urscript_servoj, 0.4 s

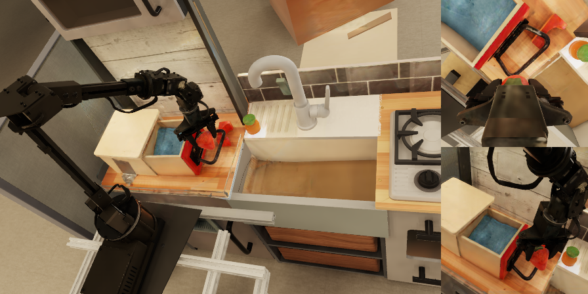R joints -25 7 35 4 54 -73, 223 -101 256, -8 7 -99, 71 -70 -11, 38. Camera -187 -506 838, 49 45 -75, 27 -89 -36
servoj([-0.4308, 0.1191, 0.6098, 0.0669, 0.9488, -1.2811])
rq_move(66)

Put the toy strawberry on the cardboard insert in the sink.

servoj([-0.6083, 0.3059, 0.5559, 0.0578, 0.8011, -1.4769])
rq_move(125)
